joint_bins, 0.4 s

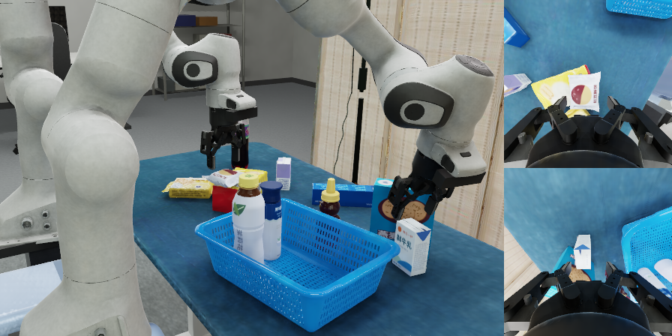R joints -2 25 -12 -110 32 129 21, 616 -330 141, 6 32 -95, -98 17 0, 72. L joints 3 -2 -16 -149 -2 146 16, 428 154 137, -1 -1 -100, -95 -31 1, 85. Camera -140 -962 552, 48 82 -33, 86 -50 1

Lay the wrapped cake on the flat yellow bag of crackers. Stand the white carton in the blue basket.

128 134 130 136 129 125 127 217 129 130 129 128 129 130 127 254
